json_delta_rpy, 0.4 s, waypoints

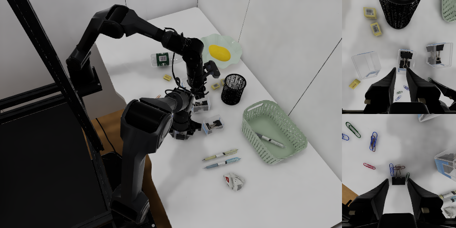R 252 -99 24, 0 -1 -100, 85 -53 0, 46. L 374 9 79, 11 -8 -99, -17 -98 6, 24. Camera 38 -514 883, 21 50 -84, 92 -40 -1

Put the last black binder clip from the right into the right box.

{"right": {"position": {"x": -0.5, "y": -1.3, "z": -6.3}, "rotation": {"roll": 0.0, "pitch": 0.1, "yaw": -0.2}, "grip": 0.47}, "left": {"position": {"x": -86.8, "y": 69.2, "z": -8.8}, "rotation": {"roll": 2.7, "pitch": 5.5, "yaw": 23.3}, "grip": 0.22}}
